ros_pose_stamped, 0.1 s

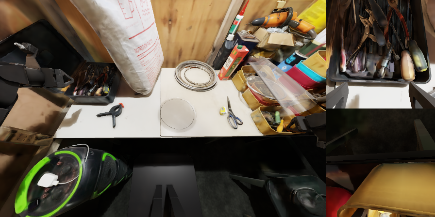R 363 -685 50, 10 -24 -97, 19 96 -22, 31. L 544 458 219, 67 0 -74, 1 -100 0, 67. Base. Camera 220 26 512, 51 -3 -86, -2 -100 2
right_pose: {position: {x: 0.3628, y: -0.6847, z: 0.0502}, orientation: {x: 0.087, y: 0.988, z: -0.116, w: 0.060}}
right_gripper: {position: 0.0308}
left_pose: {position: {x: 0.5436, y: 0.4577, z: 0.2189}, orientation: {x: -0.934, y: -0.002, z: -0.358, w: 0.001}}
left_gripper: {position: 0.0672}
base: {forward: 0.0000, left: 0.0000, turn_left: 0.000}

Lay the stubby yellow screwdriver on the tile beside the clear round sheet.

right_pose: {position: {x: 0.3626, y: -0.6860, z: 0.0482}, orientation: {x: 0.088, y: 0.988, z: -0.117, w: 0.056}}
right_gripper: {position: 0.0315}
left_pose: {position: {x: 0.5436, y: 0.4577, z: 0.2191}, orientation: {x: -0.934, y: -0.001, z: -0.358, w: 0.002}}
left_gripper: {position: 0.0675}
